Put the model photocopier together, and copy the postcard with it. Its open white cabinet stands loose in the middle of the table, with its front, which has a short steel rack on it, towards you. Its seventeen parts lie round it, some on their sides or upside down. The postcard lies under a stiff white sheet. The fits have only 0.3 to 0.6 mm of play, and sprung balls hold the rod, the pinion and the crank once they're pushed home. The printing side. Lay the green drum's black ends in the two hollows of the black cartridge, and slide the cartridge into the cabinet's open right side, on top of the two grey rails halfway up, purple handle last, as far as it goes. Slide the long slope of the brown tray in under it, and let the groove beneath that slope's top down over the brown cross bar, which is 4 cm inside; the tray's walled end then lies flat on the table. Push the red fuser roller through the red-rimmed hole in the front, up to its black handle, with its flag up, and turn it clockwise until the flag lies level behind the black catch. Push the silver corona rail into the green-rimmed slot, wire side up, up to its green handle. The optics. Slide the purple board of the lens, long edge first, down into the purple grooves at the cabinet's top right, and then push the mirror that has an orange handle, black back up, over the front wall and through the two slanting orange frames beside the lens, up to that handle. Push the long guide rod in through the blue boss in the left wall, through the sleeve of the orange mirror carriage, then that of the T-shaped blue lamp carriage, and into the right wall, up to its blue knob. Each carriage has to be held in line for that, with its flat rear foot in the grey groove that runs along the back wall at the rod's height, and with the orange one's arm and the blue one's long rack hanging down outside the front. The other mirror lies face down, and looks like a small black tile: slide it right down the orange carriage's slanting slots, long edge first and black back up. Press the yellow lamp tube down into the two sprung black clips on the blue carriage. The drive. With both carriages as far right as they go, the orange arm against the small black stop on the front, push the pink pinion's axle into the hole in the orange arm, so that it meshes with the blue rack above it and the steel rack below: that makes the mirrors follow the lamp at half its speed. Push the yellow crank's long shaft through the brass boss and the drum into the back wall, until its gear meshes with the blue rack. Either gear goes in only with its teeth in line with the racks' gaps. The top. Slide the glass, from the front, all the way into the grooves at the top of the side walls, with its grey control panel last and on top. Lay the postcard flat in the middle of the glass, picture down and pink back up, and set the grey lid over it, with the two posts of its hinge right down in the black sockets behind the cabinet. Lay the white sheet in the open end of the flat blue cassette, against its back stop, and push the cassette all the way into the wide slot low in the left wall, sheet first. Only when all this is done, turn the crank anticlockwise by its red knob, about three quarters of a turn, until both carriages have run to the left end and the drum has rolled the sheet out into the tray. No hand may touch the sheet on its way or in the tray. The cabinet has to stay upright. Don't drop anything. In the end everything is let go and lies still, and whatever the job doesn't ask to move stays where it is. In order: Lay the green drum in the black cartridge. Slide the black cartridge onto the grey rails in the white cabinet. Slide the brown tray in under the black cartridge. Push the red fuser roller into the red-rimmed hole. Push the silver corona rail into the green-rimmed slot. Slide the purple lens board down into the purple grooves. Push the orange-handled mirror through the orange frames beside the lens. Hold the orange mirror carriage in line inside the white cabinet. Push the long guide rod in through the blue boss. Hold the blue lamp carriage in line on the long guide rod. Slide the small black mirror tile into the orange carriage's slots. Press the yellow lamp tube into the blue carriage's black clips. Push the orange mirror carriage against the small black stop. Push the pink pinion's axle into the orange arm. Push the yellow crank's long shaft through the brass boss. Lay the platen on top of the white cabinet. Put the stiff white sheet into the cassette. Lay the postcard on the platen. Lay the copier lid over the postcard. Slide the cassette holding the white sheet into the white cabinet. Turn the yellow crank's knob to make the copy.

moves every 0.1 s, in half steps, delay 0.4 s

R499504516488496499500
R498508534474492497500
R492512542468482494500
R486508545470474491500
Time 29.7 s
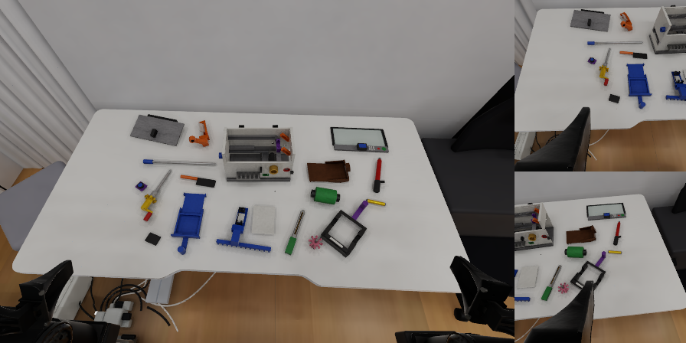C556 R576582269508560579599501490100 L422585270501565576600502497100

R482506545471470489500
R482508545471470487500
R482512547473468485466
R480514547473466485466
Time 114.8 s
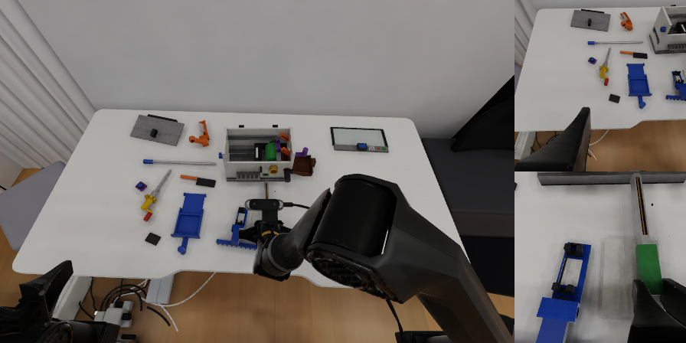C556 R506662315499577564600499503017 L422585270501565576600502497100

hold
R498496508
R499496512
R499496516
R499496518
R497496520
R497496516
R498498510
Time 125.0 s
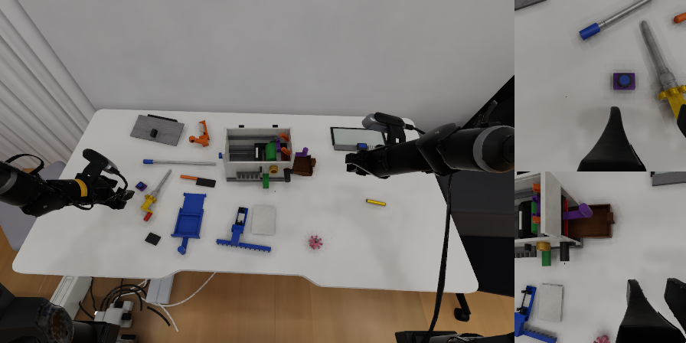C556 R559625336475587542596526503027 L406651336521582553586510450053

R518482501 L501516512504502490500
R514482503498500500500 L500514510502502492500
R514484503 L501514512502502492500
R514484503498500500500 L500514510502502492500
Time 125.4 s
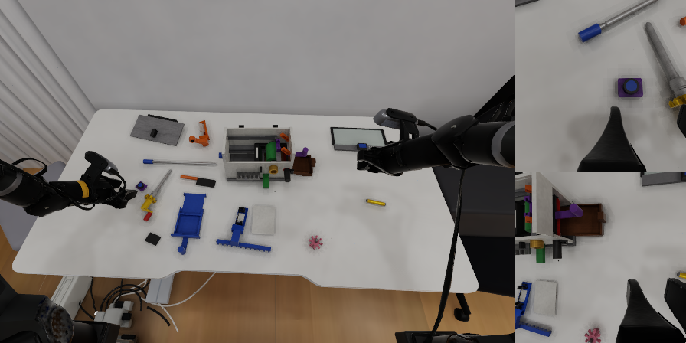C556 R564623336475588540597526502027 L405656338527580554586506448053

R514484501 L500512508502502492500
R508486502 L500508506502500494500
R502488502 L500502504
R498490504
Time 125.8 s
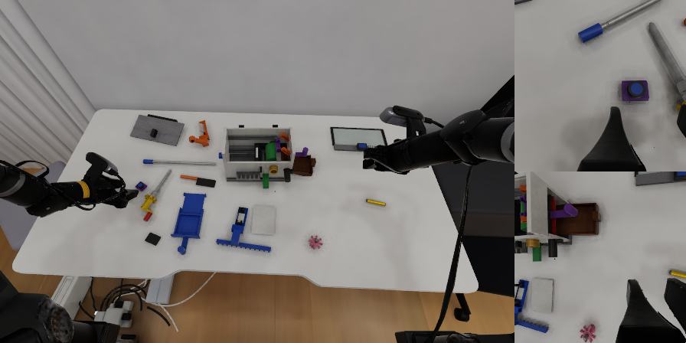C556 R567622336476589538597525502027 L405659340531578554585503447053

R498490504
R498490504
R498490504
R498492504
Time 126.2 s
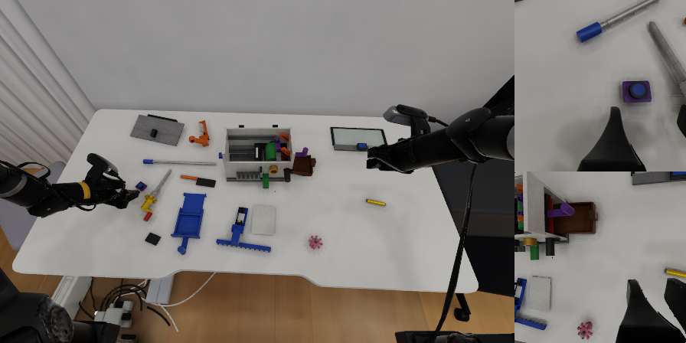C556 R568621335476589538597525503027 L405660341533578554584502446053

R500494502
hold
hold
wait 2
L504512510
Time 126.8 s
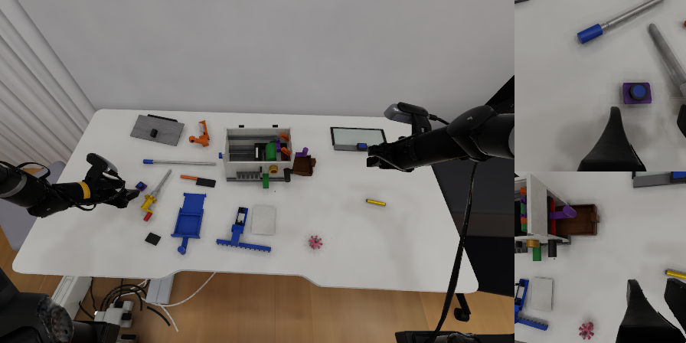C556 R568620336476589538597526502027 L405660341533577554585501447053

L509520516502500500500
L511524520
L511518518
L511514516
L509512512
L508514510
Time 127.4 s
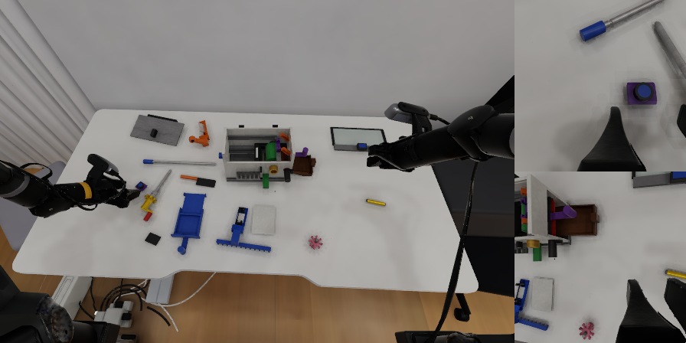C556 R568620336475589538597526502027 L405662342533577555586500448053

L509514512
L511514512
L508512510
L508506508
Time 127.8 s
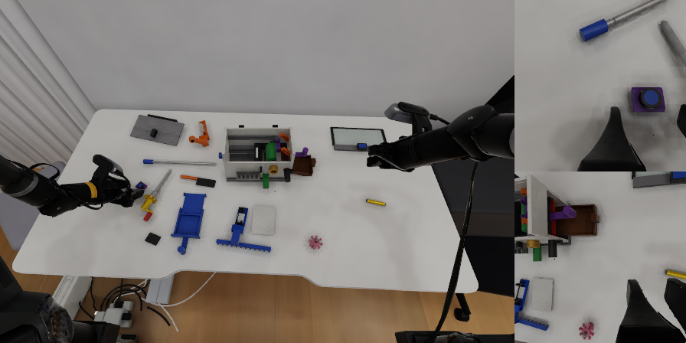C556 R568620336475589538597526502027 L406665344533577555586500448053

L506502506
L506500504
L504500504
L504500502
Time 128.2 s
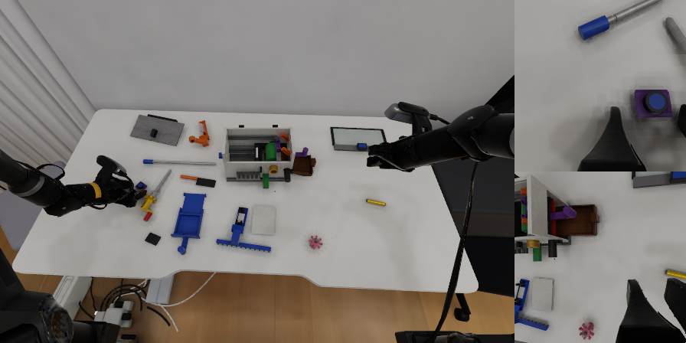C556 R568620336475589538597526502027 L406667345533577555586500448053

L504500502
hold
hold
hold
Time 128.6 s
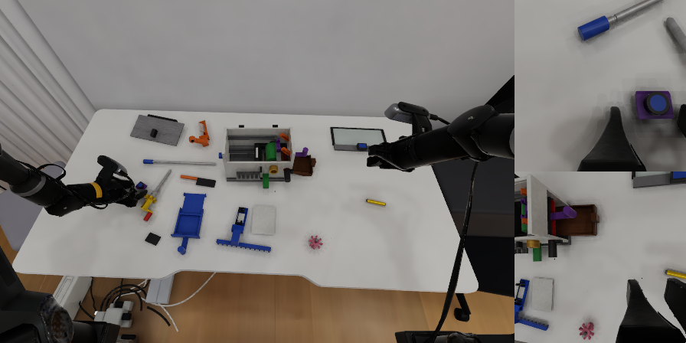C556 R568620336475589538597526502027 L407667345533577555585500448053

L500500500502500500460
L500500500502500500460
L500500500500500500463
L500500498500498498472
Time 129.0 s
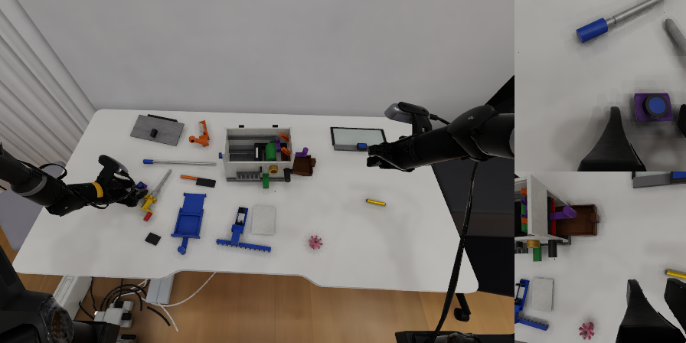C556 R568620336475589538597526502027 L407667345533577555585501447053

L500500498500498498472
L500500498500500500472
hold
hold
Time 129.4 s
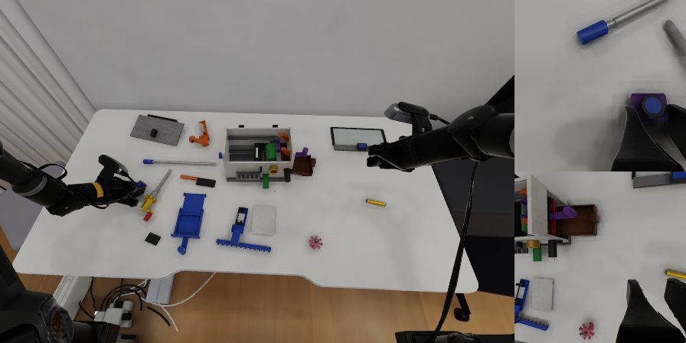C556 R568620336475589538597526502027 L407667346533576556585502447029

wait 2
L506472496
L512442495498502498490
L508440498
L532448492498510496490
L555460481496514492490
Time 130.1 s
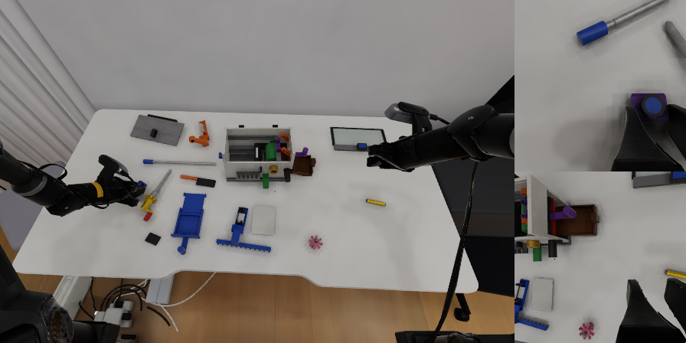C556 R568620336475589538597526502027 L407667346533576556585501447029

L573464477494518490490
L581462476495518488490
L585462478497520486490
L587462478497520484490
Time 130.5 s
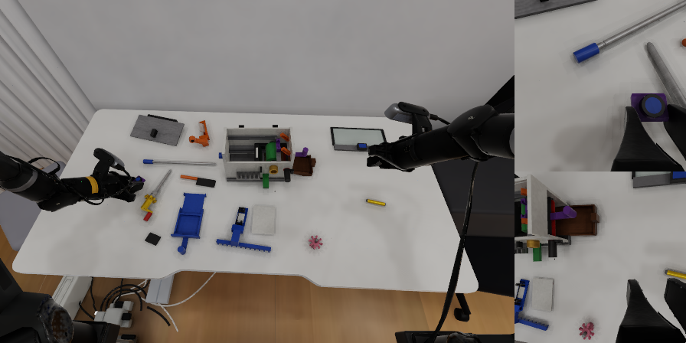C556 R568620336475589538597526502027 L411658344537575554584498445029

L559470485500514490490
R482500495494500508509 L559470483498514490490
R465498490489500517509 L565468483497514488490
R453498484485500523505 L581464478497518486490
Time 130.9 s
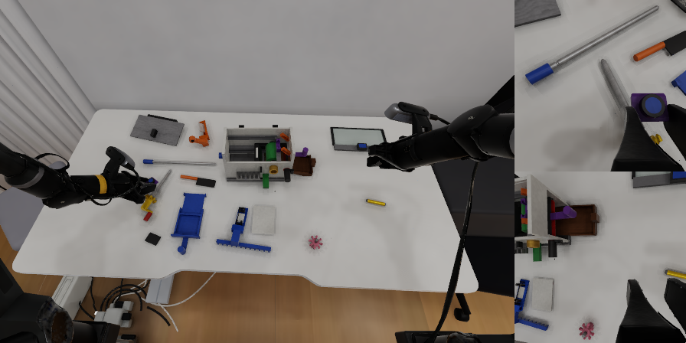C556 R568620336475589538597526502027 L425653341548574548577490437029

R461500488487500519500 L559472483500514490490
R459502486487500521500 L561472483498514490490
R451504484485500523500 L567470481497514488490
R443504481481500527500 L581464476497518486490
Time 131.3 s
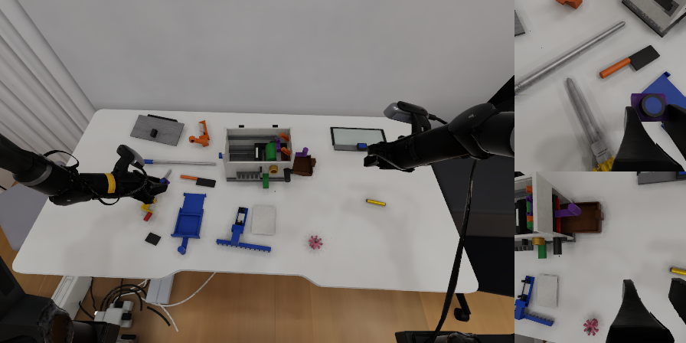C556 R566619335472589536596529502035 L433650338555572544573485433029

R455504486485500519500 L559472483500514490490
R457504486485500521500 L559470483498514490490
R453504484485500523500 L565468481497516488490
R445502481481500527500 L579464476497518486490
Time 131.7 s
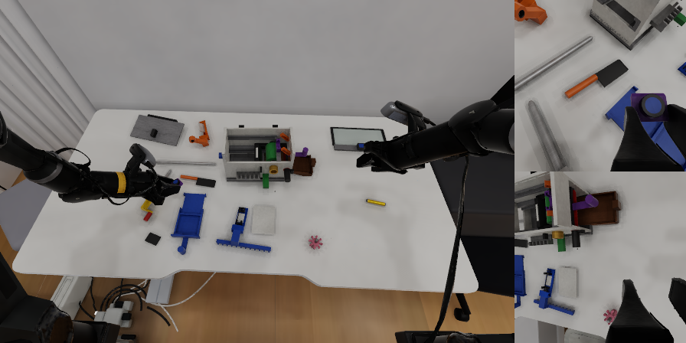C556 R560618333462588530592540499035 L444647336562569538566479428029

R455502486487498521500 L559472481500514490490
R455502486485498521500 L559470481498514490490
R451502484485500523500 L565468481497514488490
R443502481481500527500 L579464476497518486490
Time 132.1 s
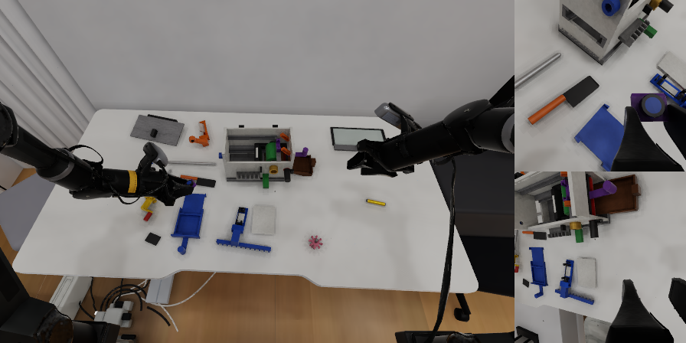C556 R553618330451584523586551495035 L456642332570564530558473423029

R455502484485500521500 L557470485499514488490
R455502482485500521500 L559468487499514488490
R451500482483500523500 L566464489501514488490
R445500479481498527500 L579460484499518486490
